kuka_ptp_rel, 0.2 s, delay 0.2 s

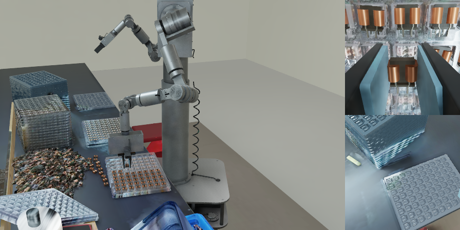R joints 129 -86 71 105 0 -98 -161, 527 -415 404, 72 -3 -69, -1 -100 3, 82. L joints -66 -57 109 -105 -21 72 -132, 213 533 61, -1 1 -100, 96 29 0, 18. Torso joints 128. Base. Camera -64 2133 885, 4 -94 -34, -100 -4 0

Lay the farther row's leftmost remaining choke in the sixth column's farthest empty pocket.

L: PTP_REL {A1 0.00, A2 0.00, A3 -0.03, A4 0.14, A5 0.10, A6 -0.19, A7 0.00}
L: GRIP(14.1)
